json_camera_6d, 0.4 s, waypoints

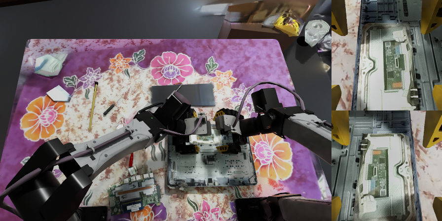R 186 81 636, -71 25 66, -1 -94 35, 94. L 106 81 636, 70 26 66, -1 93 -36, 94. Camera 672, 0 -35 -94
{"right": {"position": [0.186, 0.081, 0.636], "rotation": [-0.704, -0.238, -0.669, -0.013, -0.938, 0.348], "gripper": 0.094}, "left": {"position": [0.106, 0.081, 0.636], "rotation": [0.711, -0.248, -0.658, -0.010, 0.932, -0.361], "gripper": 0.094}}

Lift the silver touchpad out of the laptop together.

{"right": {"position": [0.188, 0.088, 0.650], "rotation": [-0.708, -0.256, -0.658, 0.000, -0.932, 0.363], "gripper": 0.094}, "left": {"position": [0.103, 0.085, 0.651], "rotation": [0.723, -0.270, -0.636, 0.018, 0.928, -0.372], "gripper": 0.094}}
